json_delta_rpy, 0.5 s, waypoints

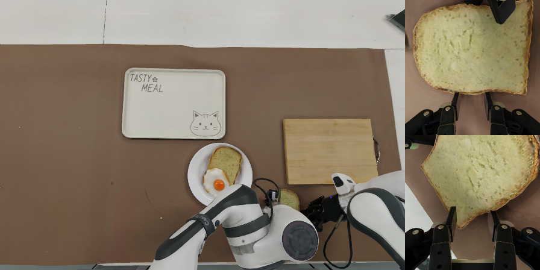R 299 -344 26, -40 46 -79, 52 -60 -61, 40. L 333 -233 13, -2 -13 -99, -99 16 0, 36. Camera 471 3 757, 15 -2 -99, 1 -100 2

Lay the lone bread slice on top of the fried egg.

{"right": {"position": {"x": 5.3, "y": 15.6, "z": 23.3}, "rotation": {"roll": 0.6, "pitch": -0.3, "yaw": -0.2}}, "left": {"position": {"x": 3.3, "y": 4.5, "z": 21.2}, "rotation": {"roll": -1.0, "pitch": 0.3, "yaw": 0.3}}}
